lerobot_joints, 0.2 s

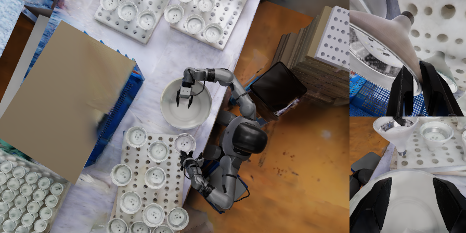R joints -75 -53 53 31 54 12 86, 314 -59 243, -17 88 -43, 98 18 -2, 49. L joints -39 121 -36 -31 24 -37 -19, 240 173 196, 50 -34 -80, -7 90 -43, 9. Camera 297 104 1504, 3 -8 -100, -94 -34 0
{"right_j1.pos": -75.5, "right_j2.pos": -52.8, "right_j3.pos": 52.5, "right_j4.pos": 31.3, "right_j5.pos": 53.5, "right_j6.pos": 11.5, "right_j7.pos": 85.7, "right_grip.pos": 60, "left_j1.pos": -39.0, "left_j2.pos": 120.6, "left_j3.pos": -36.5, "left_j4.pos": -30.8, "left_j5.pos": 23.9, "left_j6.pos": -36.6, "left_j7.pos": -19.1, "left_grip.pos": 11}

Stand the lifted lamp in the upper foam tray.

{"right_j1.pos": -75.5, "right_j2.pos": -52.8, "right_j3.pos": 52.5, "right_j4.pos": 31.3, "right_j5.pos": 53.5, "right_j6.pos": 11.5, "right_j7.pos": 85.7, "right_grip.pos": 61, "left_j1.pos": -38.8, "left_j2.pos": 121.2, "left_j3.pos": -39.1, "left_j4.pos": -33.4, "left_j5.pos": 26.7, "left_j6.pos": -33.3, "left_j7.pos": -16.9, "left_grip.pos": 0}
